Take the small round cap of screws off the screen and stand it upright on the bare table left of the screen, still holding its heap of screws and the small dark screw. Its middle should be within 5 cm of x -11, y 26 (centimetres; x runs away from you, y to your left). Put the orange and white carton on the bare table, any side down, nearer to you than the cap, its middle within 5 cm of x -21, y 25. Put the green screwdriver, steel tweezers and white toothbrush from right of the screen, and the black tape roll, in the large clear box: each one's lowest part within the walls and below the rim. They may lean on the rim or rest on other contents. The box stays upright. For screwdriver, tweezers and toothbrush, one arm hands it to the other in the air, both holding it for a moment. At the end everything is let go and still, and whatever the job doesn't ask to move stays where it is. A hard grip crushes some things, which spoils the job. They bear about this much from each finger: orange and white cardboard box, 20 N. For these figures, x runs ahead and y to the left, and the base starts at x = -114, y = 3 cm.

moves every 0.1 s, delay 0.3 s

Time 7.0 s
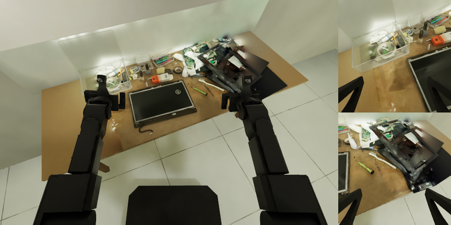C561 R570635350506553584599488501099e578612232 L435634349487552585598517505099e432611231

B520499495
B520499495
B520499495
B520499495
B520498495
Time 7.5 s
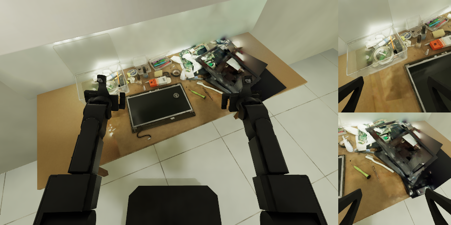C560 R570632351506553584599488501099e578608233 L435630351487552585598517505099e432608233

B520498495
B520498495
B520499495
B520499495
B520499495
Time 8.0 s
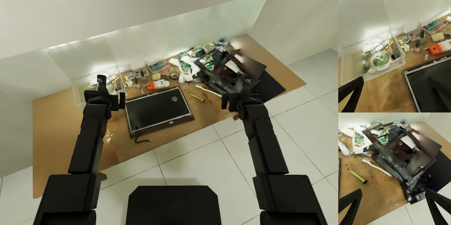C560 R572632350507553584599488499099e578609233 L437631352489552585599517503099e432608234

B520499495
B520499495
B521499495
B521499495
B521499495
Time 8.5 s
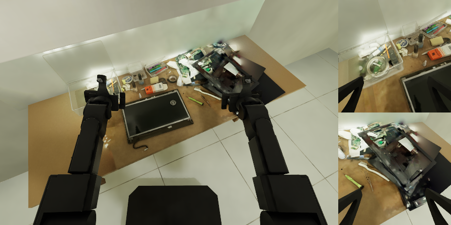C560 R576631349507553584599488499099e583607231 L441629350489552585599517503099e437607232

B520498495
B520498494
B520498495
B520499495
B520499495
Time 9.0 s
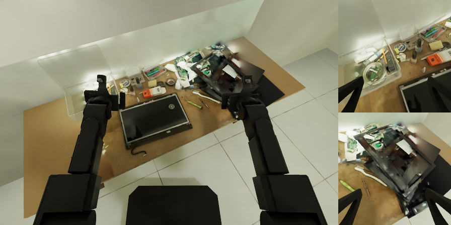C559 R571629351507553584599488499099e577606233 L436628354489552585599517503099e431605236

B520499495
B520499495
B520499494
B520499495
B520499495
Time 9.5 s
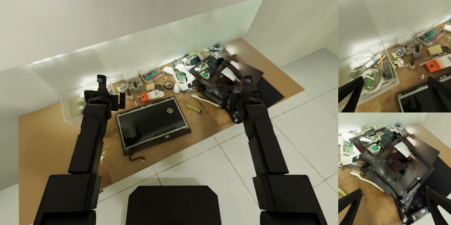C559 R574630352507553584599488499099e580607234 L438629354489552585599517503099e434606236

B521499495
B521499495
B521499495
B520498495
B520498495
